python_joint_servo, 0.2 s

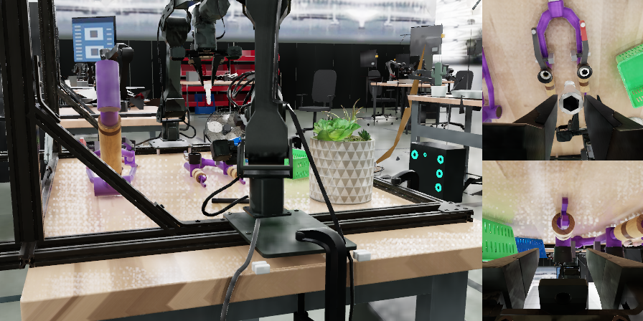R joints -20 101 30 40 -20 -12, 80 -70 54, -6 85 -52, -100 -7 0, 49. L joints 8 101 105 -82 2 -164, 38 95 241, -1 -20 -98, 99 -15 2, 20. Camera -283 -1223 269, 30 94 -17, 95 -30 0
right.servo_j([-0.352, 1.764, 0.524, 0.695, -0.355, -0.206])
right.gripper.move(0.049)
left.servo_j([0.140, 1.764, 1.827, -1.426, 0.029, -2.857])
left.gripper.move(0.020)

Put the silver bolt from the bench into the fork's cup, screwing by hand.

right.servo_j([-0.353, 1.761, 0.515, 0.693, -0.353, -0.212])
left.gripper.move(0.000)
